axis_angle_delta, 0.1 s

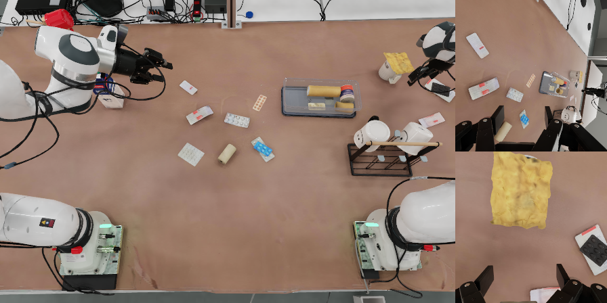R 553 -723 128, 4 -4 -100, 30 -95 5, 89. L 485 236 289, 20 -74 -64, 18 -61 77, 63. Camera -85 18 1038, 36 1 -93, 0 -100 -2

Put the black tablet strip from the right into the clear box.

right position: 1.5 -3.9 -1.4; rotation: 0.10 0.03 -0.99 9.7
left position: 0.0 0.0 0.0; rotation: 0.00 0.79 -0.62 0.1; gripper: 6.2
